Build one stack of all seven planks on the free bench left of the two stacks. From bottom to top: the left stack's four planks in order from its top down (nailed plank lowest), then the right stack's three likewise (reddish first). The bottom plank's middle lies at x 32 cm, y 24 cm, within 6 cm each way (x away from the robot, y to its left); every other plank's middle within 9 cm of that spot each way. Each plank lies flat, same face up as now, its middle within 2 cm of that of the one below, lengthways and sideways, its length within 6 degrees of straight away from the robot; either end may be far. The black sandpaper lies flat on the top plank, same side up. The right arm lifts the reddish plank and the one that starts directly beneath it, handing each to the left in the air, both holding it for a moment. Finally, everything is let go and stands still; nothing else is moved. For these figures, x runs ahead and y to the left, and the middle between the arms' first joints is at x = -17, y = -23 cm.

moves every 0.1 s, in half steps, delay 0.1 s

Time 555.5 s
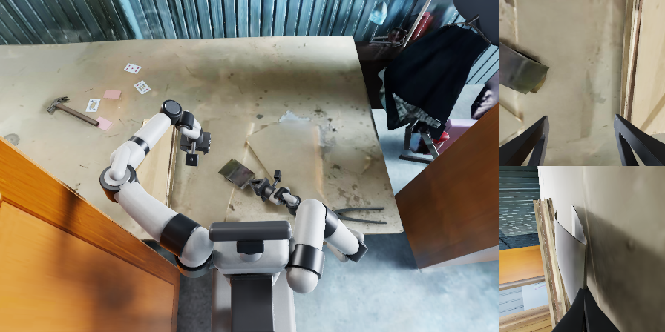C562 R489817395425532558525595480000e577764310 L440758399489599501401489505057e409683333

R436496486502472501500
R442494492503472502500
R440494491502472504500
R439494493502472501500
R438492495503472502500
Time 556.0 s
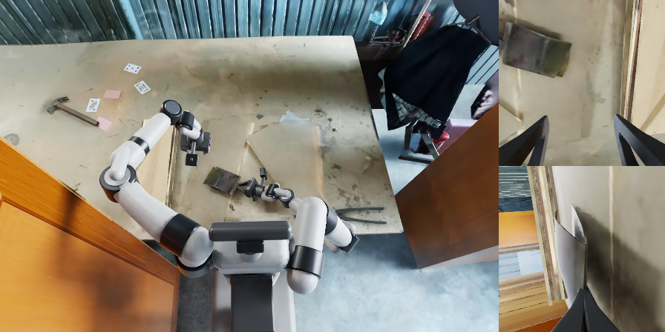C562 R473817390412532536530595487000e570765319 L440758399489599501401489505057e409683333

R440490496502472504500
R442492497502474504500e462490554
R440492496502472501500e459488555
R440488496502470501500
R442486501502474504500
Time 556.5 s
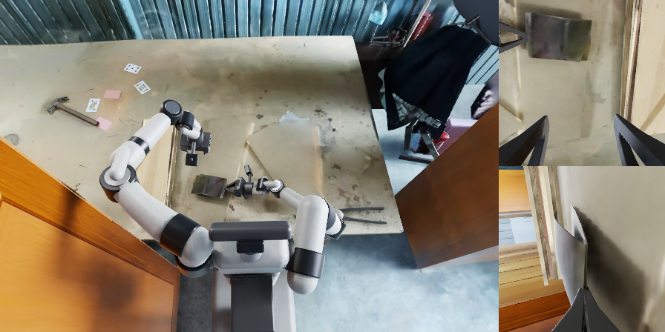C562 R460818388406533514532595494000e561764330 L440758399489599501401489505057e409683333

R441488498502478504500
R444492493501484503500
R447492495501490503500
R458492497501494503500
R465494496
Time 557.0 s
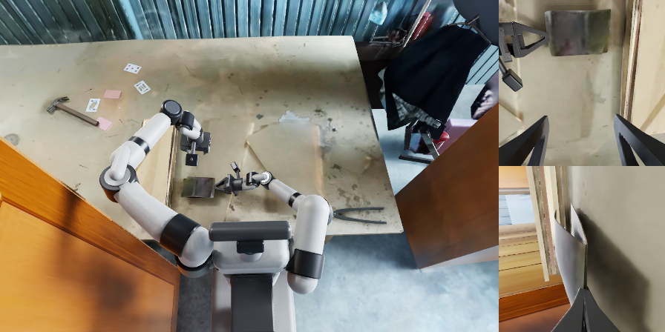C562 R449817388405532504532595498000e552764337 L440758399489599501401489505057e409683333

R480496498
R492498498
hold
hold
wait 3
R497498498
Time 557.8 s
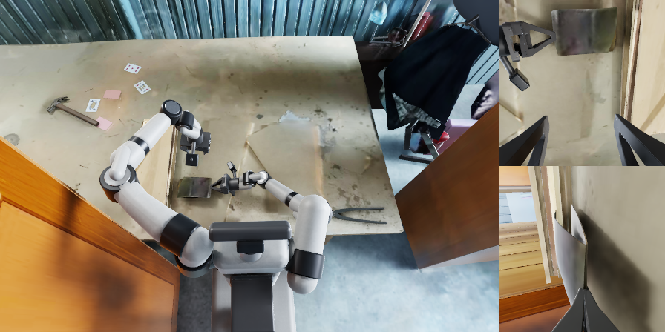C562 R447817388405531503531595499000e549764338 L440758399489599501401489505057e409683333

R497498498
R496498500
hold
hold
hold
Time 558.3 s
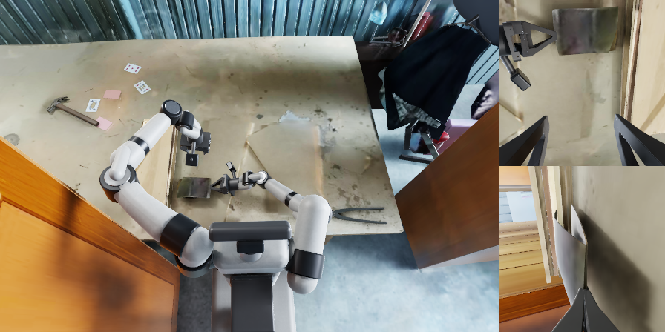C562 R446816388405531503531595499000e549764338 L440758399489599501401489505057e409683333

hold
R500486500
R500472500501500503500
R500452500500500507500
R506450501
R510452503499500502500
R505450503500500504500
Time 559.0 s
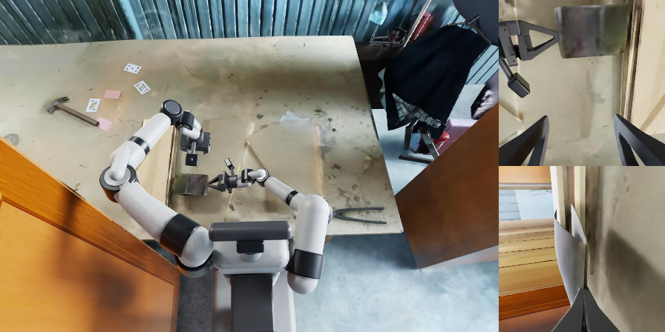C562 R444805387403526502526597500000e551763338 L440758399489599501401489505057e409683333

R496454500
R489462498499500502500
R470476496
R452486491499500502500e477492517
R432492486e462496518
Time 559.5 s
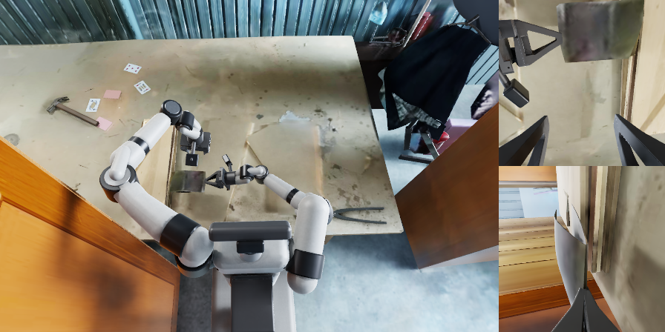C562 R439798385403525500525597500000e550763339 L440758399489599501401489505057e409683333

R429496491
R429496496500504504500
R425500487
R426506485e444498509
R426504485e443494511
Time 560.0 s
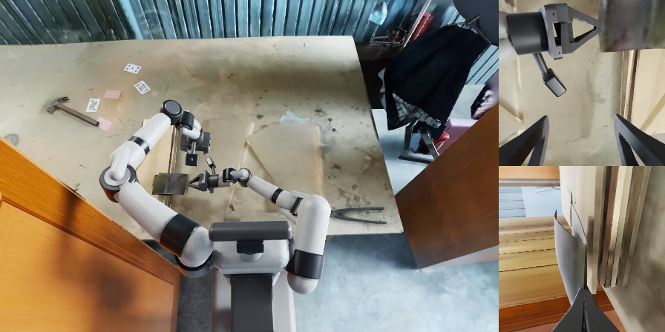C562 R421799382403523501523597499000e538762342 L440758399489599501401489505057e409683333

R432502491
R437498501
R445504499
R451508497
R460510498
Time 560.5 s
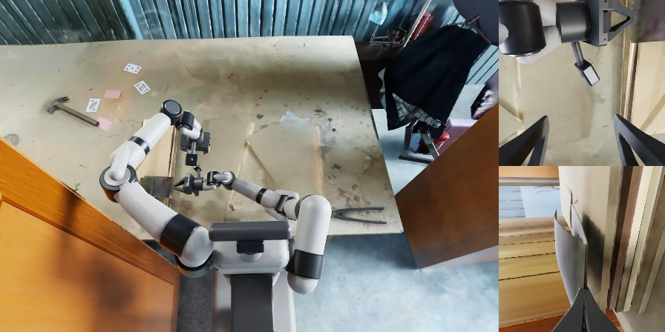C562 R407801381403524500524597500000e525761343 L440758399489599501401489505057e409683333

R466508499
R481504501
R492500502
hold
hold
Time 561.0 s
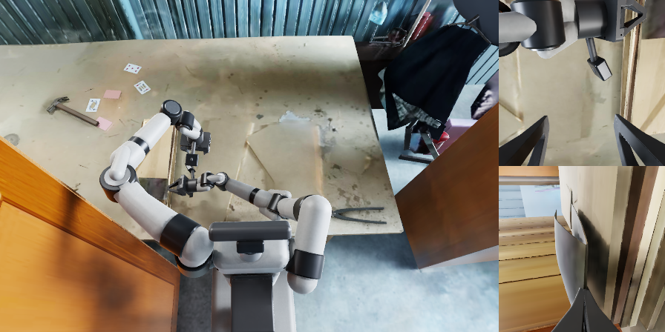C562 R403801380403523500523597500000e520759344 L440758399489599501401489505057e409683333

hold
hold
hold
hold
hold
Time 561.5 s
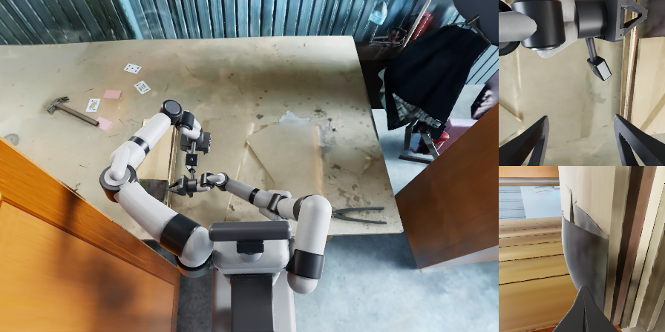C562 R403802380403523501523597499000e521760343 L440758399489599501401489505057e409683333

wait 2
R514494499502500501514
R528490500502500501506
R548484500500500500507
R567494499
R578492496498498496521
R583490497499498497518
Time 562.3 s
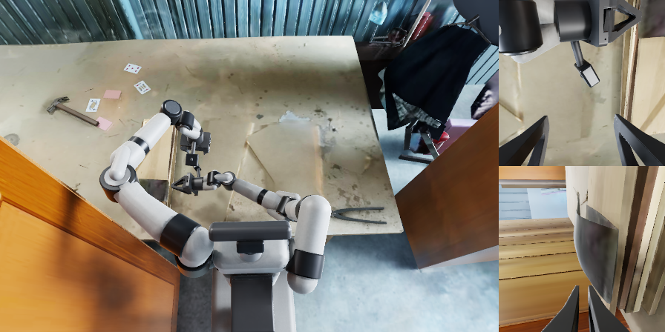C562 R413796381402520502520598499017e532762342 L440758399489599501401489505057e409683333

R584488498500498496527
R585488500500498496519e583476504
R573490501500498496521e571470509
R562492501502500497513
R532492500500500500507
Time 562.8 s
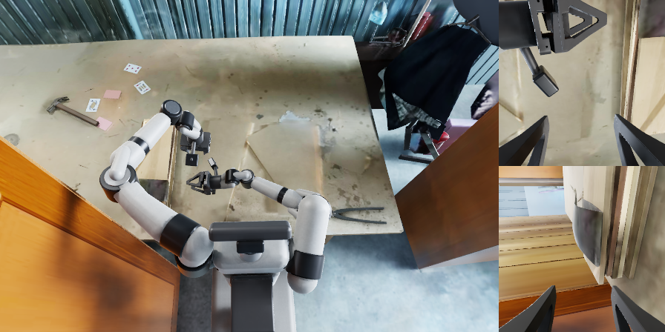C562 R431793381402522501522598500054e547760342 L440758399489599501401489505057e409683333

R513496498
R504496498
R501494498
R499494497
R501496498
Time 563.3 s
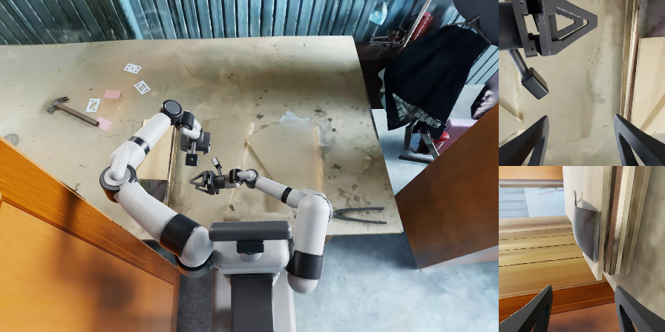C562 R432793381402522502522598500055e550759341 L440758399489599501401489505057e409683333

hold
hold
hold
hold
hold
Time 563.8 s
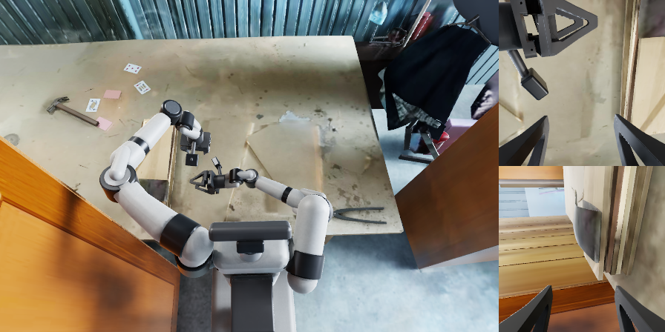C562 R432792381402522501522598500055e550759341 L440758399489599501401489505057e409683333

hold
hold
hold
hold
hold
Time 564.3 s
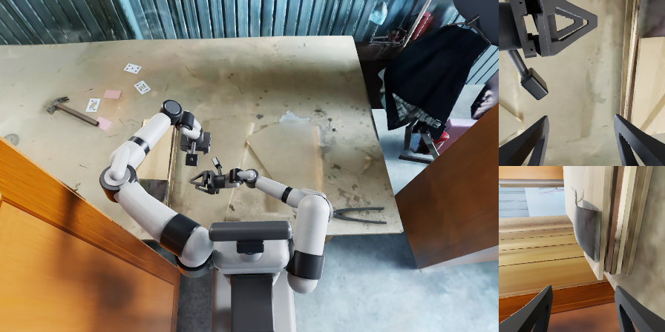C562 R432792381402522501522598500055e550759341 L440758399489599501401489505057e409683333

hold
hold
hold
hold
hold
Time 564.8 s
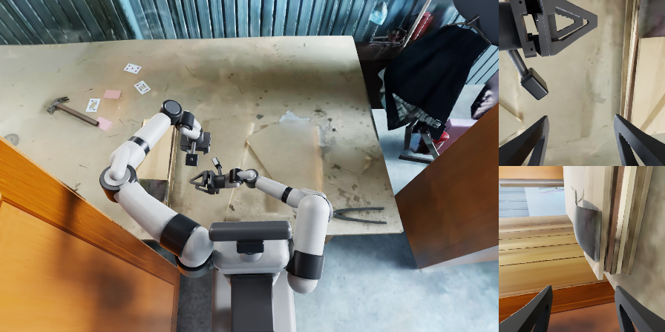C562 R432792381402522501522598500055e550759341 L440758399489599501401489505057e409683333

done
